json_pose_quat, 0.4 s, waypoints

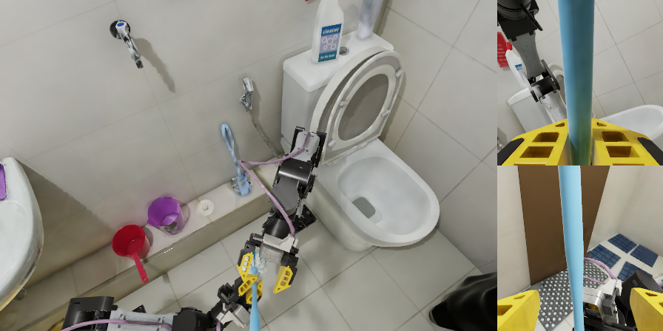R -200 -93 712, -59 77 -23, 75 63 21, 63. L -168 -100 568, 11 -94 32, -87 -25 -42, 11. Camera -320 -23 1368, 48 -26 -84, -53 -85 -5
{"right": {"position": [-0.200, -0.093, 0.712], "rotation": [0.523, -0.271, -0.737, -0.332], "gripper": 0.063}, "left": {"position": [-0.168, -0.100, 0.568], "rotation": [0.386, 0.335, -0.478, 0.715], "gripper": 0.011}}

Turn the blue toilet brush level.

{"right": {"position": [-0.230, -0.067, 0.714], "rotation": [0.519, -0.265, -0.741, -0.333], "gripper": 0.062}, "left": {"position": [-0.166, -0.098, 0.573], "rotation": [0.389, 0.335, -0.473, 0.716], "gripper": 0.000}}
